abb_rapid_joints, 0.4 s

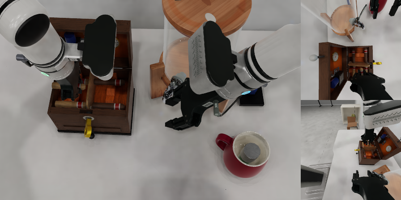R joints 49 88 -111 -75 87 76 -52, 372 -47 178, 4 54 -84, 100 -7 0, 40. L joints -67 -90 128 63 -66 -77 49, 456 147 144, 22 -2 -98, -97 9 -22, 13. Camera 111 6 768, 44 -2 -90, -4 -100 0
T_ROB_R: MoveAbsJ [48.5,88.0,-110.7,-74.7,87.5,75.5,-52.0], vmax, fine, tool0;
T_ROB_R: g_MoveTo 39.7;
T_ROB_L: MoveAbsJ [-67.5,-89.5,127.9,63.4,-65.7,-77.3,48.7], vmax, fine, tool0;
T_ROB_L: g_MoveTo 13.2;

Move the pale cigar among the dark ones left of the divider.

T_ROB_R: g_MoveTo 40.0;
T_ROB_L: MoveAbsJ [-66.6,-93.9,129.5,56.5,-64.0,-72.4,51.9], vmax, fine, tool0;
T_ROB_L: g_MoveTo 9.1;
